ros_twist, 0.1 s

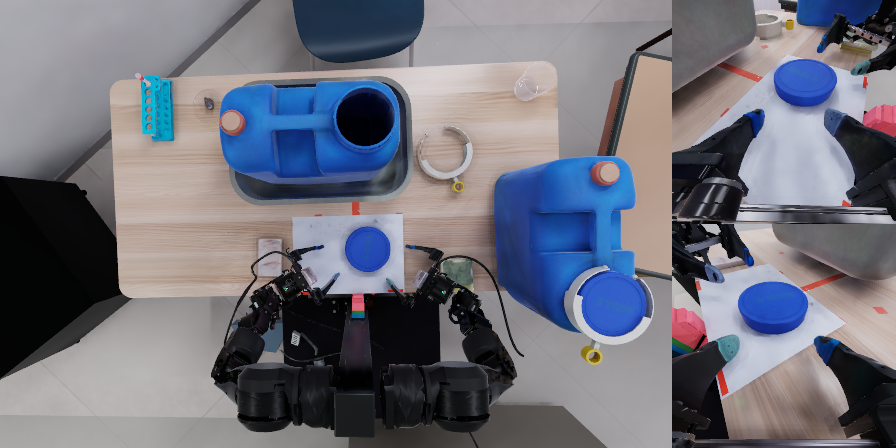R 168 -106 28, 50 79 -35, 85 -53 1, 93. L 180 71 41, 46 -82 -33, -88 -48 -1, 74. Camera 304 0 1214, -2 5 -100, -3 -100 -4

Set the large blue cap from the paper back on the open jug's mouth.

right_twist: {linear: {x: 0.000, y: 0.000, z: 0.000}, angular: {x: 0.00, y: 0.00, z: 0.00}}
right_gripper: {position: 0.094}
left_twist: {linear: {x: -0.009, y: -0.002, z: -0.026}, angular: {x: 0.00, y: 0.01, z: -0.03}}
left_gripper: {position: 0.074}
